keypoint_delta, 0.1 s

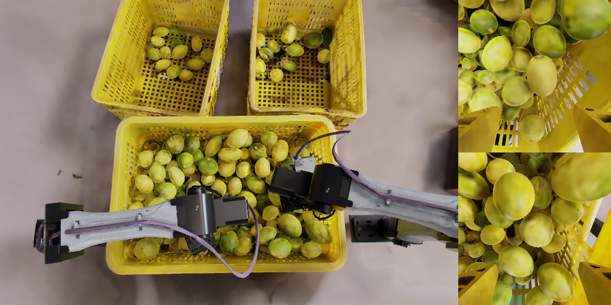R 204 751 43, 9 100 -3, 99 -9 14, 77. L -79 743 -30, -12 98 -18, 41 -12 -90, 69. Camera 1070, 1 98 22, 100 -1 0

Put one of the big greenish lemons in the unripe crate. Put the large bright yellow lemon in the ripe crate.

R501508498503499501495501500 L499507495502502506506501498
